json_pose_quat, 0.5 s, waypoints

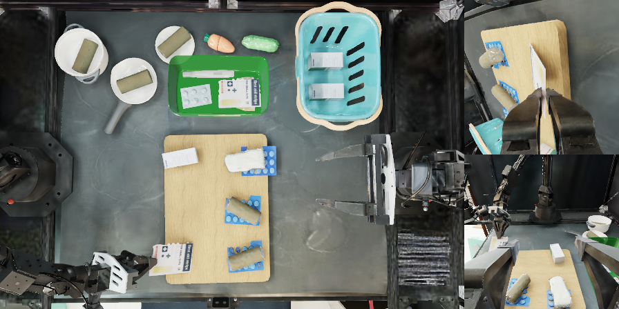R -7 -173 292, -3 100 0, 100 3 1, 63. L -199 159 81, -6 -71 -70, 10 70 -71, 2. Camera 16 -9 868, 4 -2 -100, 0 -100 2
{"right": {"position": [-0.007, -0.173, 0.292], "rotation": [0.504, -0.492, -0.510, -0.494], "gripper": 0.063}, "left": {"position": [-0.199, 0.159, 0.081], "rotation": [0.008, -0.060, -0.921, 0.385], "gripper": 0.002}}

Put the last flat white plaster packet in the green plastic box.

{"right": {"rotation": [0.505, -0.492, -0.509, -0.494]}, "left": {"position": [-0.200, 0.151, 0.127], "rotation": [0.020, -0.047, -0.921, 0.386], "gripper": 0.000}}
